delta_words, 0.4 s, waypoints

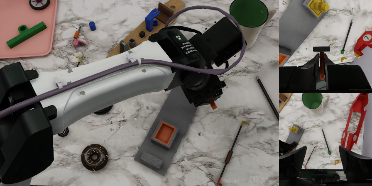R 310 427 275, 1 71 71, 100 1 -2, 87. L 130 586 256, 30 91 30, 86 -39 32, 10. Camera 697, -5 91 41, 100 5 0

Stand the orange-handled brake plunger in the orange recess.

R right 0 L left 51 down 6 near 36 tipnear 33 ccw 25 close 10
